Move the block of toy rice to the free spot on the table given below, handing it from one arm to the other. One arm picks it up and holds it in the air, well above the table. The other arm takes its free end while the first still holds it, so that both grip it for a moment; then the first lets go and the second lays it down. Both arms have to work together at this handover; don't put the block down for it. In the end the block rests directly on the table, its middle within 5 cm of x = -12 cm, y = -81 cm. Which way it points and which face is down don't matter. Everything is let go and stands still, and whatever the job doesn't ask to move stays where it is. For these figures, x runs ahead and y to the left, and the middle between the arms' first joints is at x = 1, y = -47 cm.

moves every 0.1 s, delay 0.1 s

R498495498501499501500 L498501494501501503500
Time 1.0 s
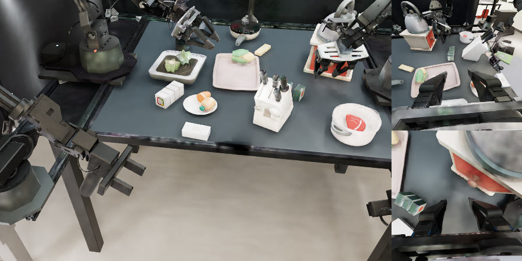C541 R602644486485591539597507521055 L517616485588539472471495404054

R496491496501498501500 L496502488501502506500
R493487493501497502500 L497500484501503507500
R490484492501497503500 L499495481501503506500
R487482491499495504500 L499494481501503507500
R487482492496494505500 L499493481501503507500
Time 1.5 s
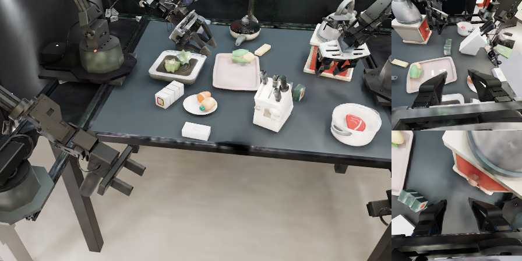C541 R601641484484590540597507525055 L515620481582550471470494405054

R487482492494492505500 L499493482502503507500
R486482492492491506500 L500493482502503506500
R485482493492490508500 L500493481502503507500
R485482494493490508500 L500494481502504508500
R485482493493490509500 L499495480501504509500
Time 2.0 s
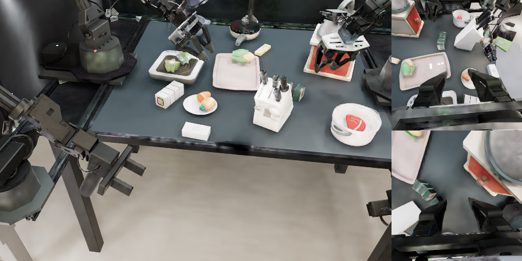C541 R597635481473592528591514539055 L513620475574561472468495405054

R486483494494490509500 L499495480499502510500
R485483494495489511500 L499495479498500510500
R486484495496489511500 L498495479500501508500
R487485495497489511500 L498495479501502508500
R487486495497489512500 L499495480502502508500
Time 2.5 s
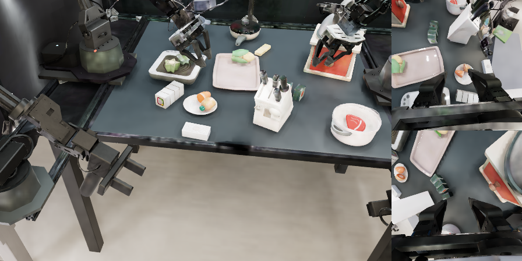C541 R591629478457589515579529554055 L510621468562574472467492406054

R487485496498489513500 L500495480502502508500
R487485496499489514500 L499495479502502507500
R487486496501489514500 L499495480502501507500
R486485496502489515500 L499495480502501508500
R486485496503490515500 L499494480502501508500
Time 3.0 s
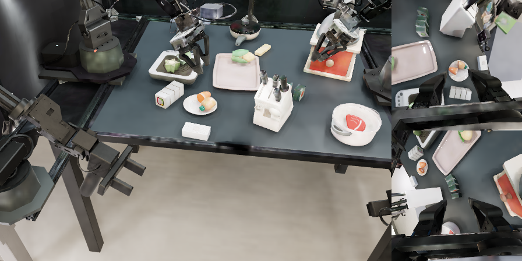C541 R587623476440580505561541568055 L509623462550583475467492406054

R486484497503490516500 L498495480503501508500
R486485497505490516500 L497496479503501508500
R486484498505492517500 L498496479503501507500
R486484497506492517500 L499495479502500507500
R486483497507492518500 L499494480502500507500
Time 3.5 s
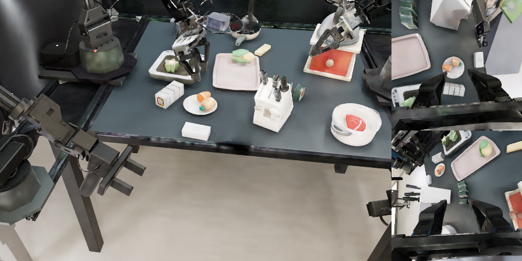C541 R581618473423564499537546580055 L507624455536591481467493406054

R486483498508493518500 L498495480503500508500
R486483497509493518500 L498495480503500508500
R486483497511493518500 L497496479503501507500
R487485495512493517500 L498495480503500507500
R491489496508496512500 L499494484501500504500
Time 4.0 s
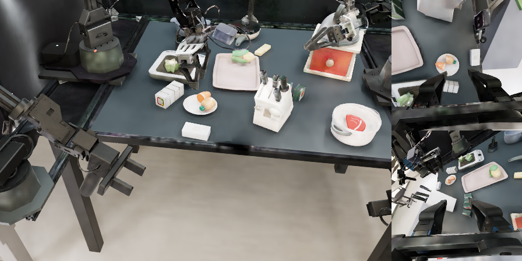C541 R576611472410543498517540590055 L505626449523597488469495405054

R492490496507498511500 L499493485501500503500
R491490498508498511500 L500493485502500504500
R491490497507498511500 L499493485502500504500
R492490498508499511500 L499493486501500503500
R493490497508499510500 L499493486501500503500
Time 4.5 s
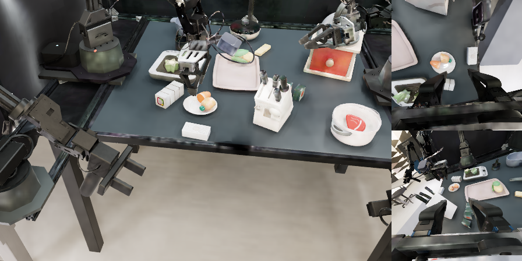C541 R573607471404528498506528596055 L504627445514599493469498405054

R493490497508499509500 L500493486501500503500
R494491499507500508500 L500493487500500502500
R494492499506500508500 L500493488500500502500
R495492498506500507500 L500492489500500501500
R495493498506501507500 L500492489500500501500
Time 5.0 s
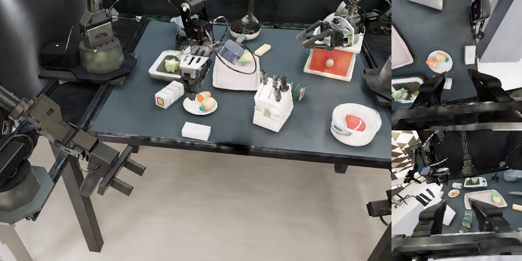C541 R571604470402517499502516599055 L503629442507600497470499405054

R496495498505501506500 L499492489500500501500
R496494499504500506500 L500491489
R496494500504501505500 L500491490500500500500
R498495501503501504500 L501491490
R497495499503501504500 L501492491499500500500
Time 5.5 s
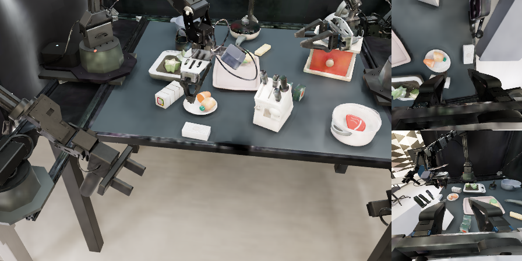C541 R569603469401510501502508600055 L502629440503600499470500405054

R497495499503500504500 L501491491499500500500
R497494498503500504500 L501491491
R497494499503501504500 L500491491500501500500
R497494498504501504500 L500491491
R496494499503501504500 L500491490
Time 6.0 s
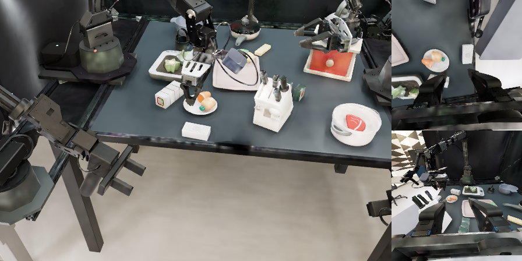C541 R569602469400506502502502600055 L502630438500600501470501405054

R496493499503501504500 L501490490499500499500
R496492499503501505500 L500491490
R496492498502500504500 L500491491499500500500
R496492498501500503500 L501490492
R497493499 L501490493
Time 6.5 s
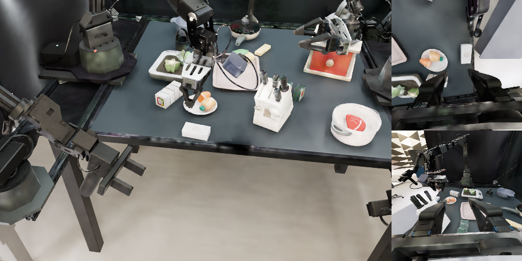C541 R568602468400503503503497600055 L501630437498600503470502405054

R497493500 L502489494498500498500
R497493499 L502490494498500498500
R497493499 L501490494498500498500
R497494500 L501491495
R498495499 L501493497
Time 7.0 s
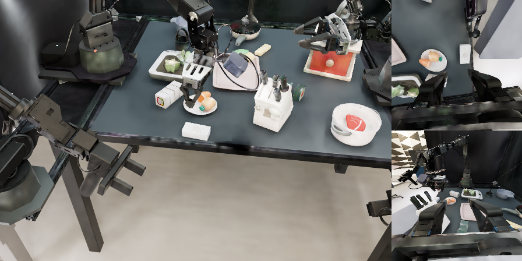C541 R568601468400502503503497600055 L501629436498600502470502405054

R499498499 L501494499
L501495500
L501496500
L501498499
hold
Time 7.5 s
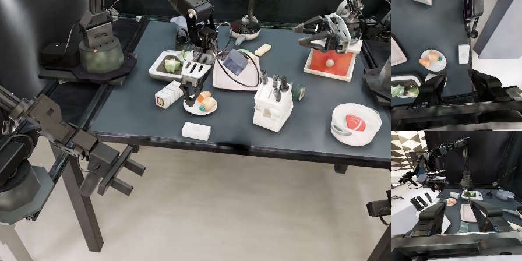C541 R567600468400501503503497600055 L502628435499600501470501405054

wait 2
L497508493
L495517486
L493529482
L493536482
L495529489
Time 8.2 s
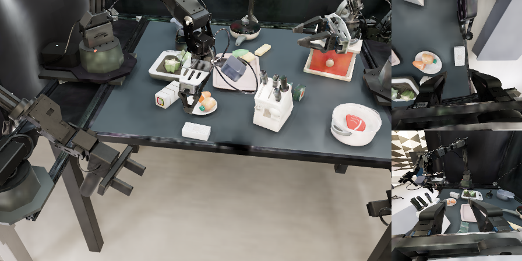C541 R567600468400501503503497600055 L501632430501600500471500404054

L496529497502499501500
L497530500
L496527503502500502500
L495526504503500502500
L495524506503500502500
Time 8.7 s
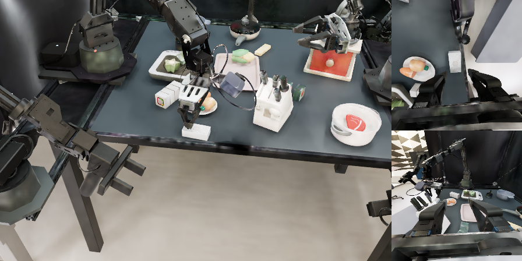C541 R567600468400501503503497600055 L500640427502600499472499404054

L495521506503500502500
L495520505503501502500
L496520505502500502500
L496520506503500502500
L495518506503501502500
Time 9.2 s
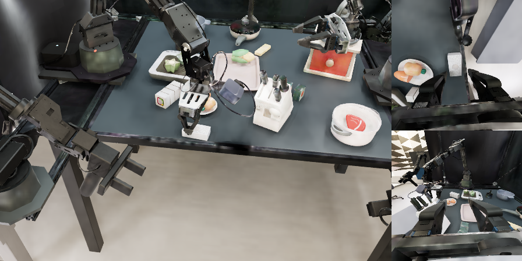C541 R567600468400501503503497600055 L500644426502600499472499404054

L494518506503500503500
L495519506502500502500
L495519507503501502500
L495516506503501502500
L495513507503500502500
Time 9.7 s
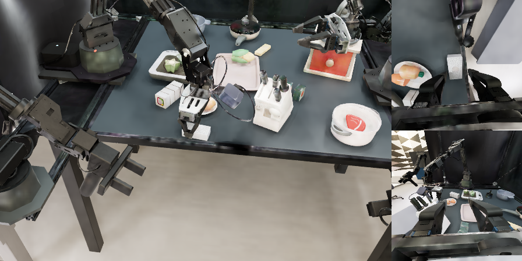C541 R567600468400501503503497600055 L500647426502600499472500404054

L495512506503501502500
L495511507503501502500
L495511506502500502500
L494511507503500503500
L497508504
L498505503
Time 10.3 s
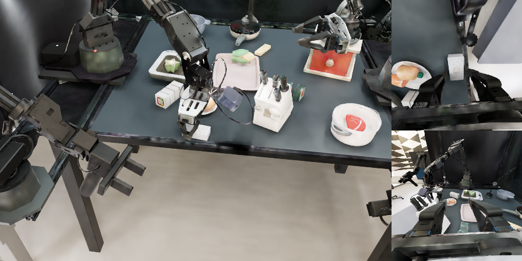C541 R567600468400501503503497600055 L500649427501600501472501404054

L499503501
hold
hold
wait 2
L500500501500500500460
L500499500499500500460
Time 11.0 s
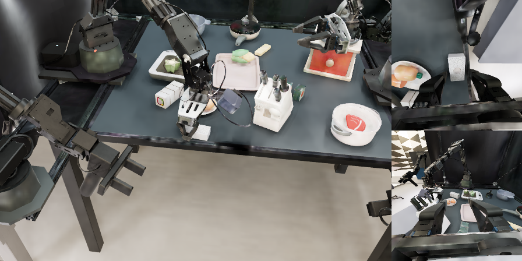C541 R567600468400501503503497600055 L499650428499600502472501404047

L500499500499500500460
L501499500500500499465
L500499500500501499465
L500499500500500500465
L501492500
L501484500
L503471500496501498490
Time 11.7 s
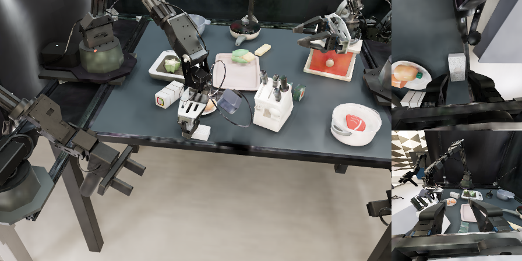C541 R567600468400501503503497600055 L499650428499600502471502404036

L506458500491501495490
L510453502485501491490
L512456507482500489490
L515459511481499486490
L517462513481498485490
